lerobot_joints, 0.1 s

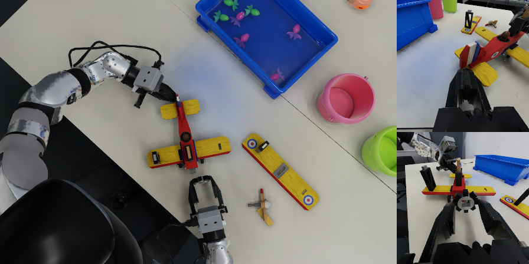R joints 6 -42 29 6 23 -35 27, 191 -84 58, 57 80 -18, 82 -57 6, 43. L joints -48 43 -72 54 -58 -35 -55, 301 100 36, 26 -87 -41, -96 -30 2, 0. Camera 192 -68 905, 10 8 -99, 65 -76 0
{"right_j1.pos": 6.1, "right_j2.pos": -42.4, "right_j3.pos": 29.5, "right_j4.pos": 6.0, "right_j5.pos": 23.2, "right_j6.pos": -35.2, "right_j7.pos": 27.2, "right_grip.pos": 52, "left_j1.pos": -47.9, "left_j2.pos": 43.3, "left_j3.pos": -71.6, "left_j4.pos": 53.7, "left_j5.pos": -58.0, "left_j6.pos": -34.6, "left_j7.pos": -54.6, "left_grip.pos": 0}

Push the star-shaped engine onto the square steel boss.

{"right_j1.pos": 6.3, "right_j2.pos": -34.5, "right_j3.pos": 30.1, "right_j4.pos": 18.3, "right_j5.pos": 25.8, "right_j6.pos": -48.1, "right_j7.pos": 32.4, "right_grip.pos": 0, "left_j1.pos": -47.9, "left_j2.pos": 43.3, "left_j3.pos": -71.6, "left_j4.pos": 53.7, "left_j5.pos": -58.0, "left_j6.pos": -34.6, "left_j7.pos": -54.6, "left_grip.pos": 0}
